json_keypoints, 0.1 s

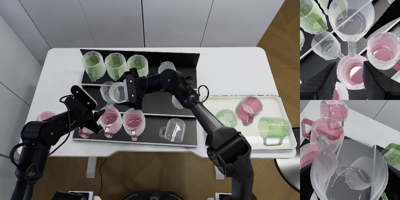R 359 123 234, 9 83 -55, 92 14 37, 75. L 280 189 264, 62 -33 -71, -64 -73 -22, 33. Camera -7 -7 881, 46 3 -89, 2 -100 -2
{"right": {"points": [347.7, 23.5, 299.9, 315.2, 116.1, 216.0, 402.7, 129.8, 251.4]}, "left": {"points": [205.7, 228.6, 348.9, 263.4, 169.4, 258.0, 297.2, 208.1, 269.6]}}

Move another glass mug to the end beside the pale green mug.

{"right": {"points": [349.1, 24.8, 295.9, 336.3, 120.4, 219.5, 386.6, 127.6, 239.6]}, "left": {"points": [205.7, 228.5, 348.9, 263.7, 169.8, 258.1, 297.0, 207.7, 269.6]}}
